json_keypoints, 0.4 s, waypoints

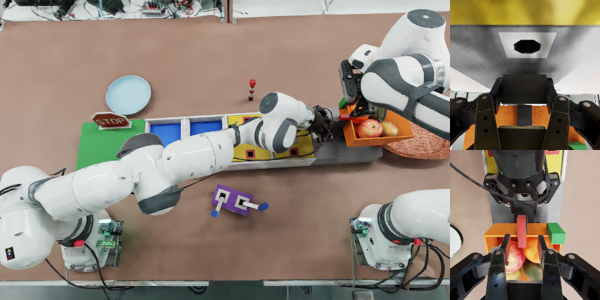R 340 -391 262, -3 -1 -100, 100 3 -3, 38. L 332 -372 119, 3 -76 -65, 100 5 -1, 51. Camera -80 9 1036, 34 2 -94, -1 -100 -2
{"right": {"points": [344.1, -389.5, 382.3, 311.0, -391.3, 263.4, 368.8, -389.8, 261.4]}, "left": {"points": [328.8, -280.7, 196.7, 367.6, -370.4, 118.6, 297.1, -373.6, 119.1]}}

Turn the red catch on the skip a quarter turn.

{"right": {"points": [333.3, -391.6, 382.7, 303.5, -392.4, 262.9, 361.8, -391.2, 262.6]}, "left": {"points": [325.9, -281.7, 196.7, 345.6, -372.3, 119.0, 315.2, -373.9, 119.1]}}
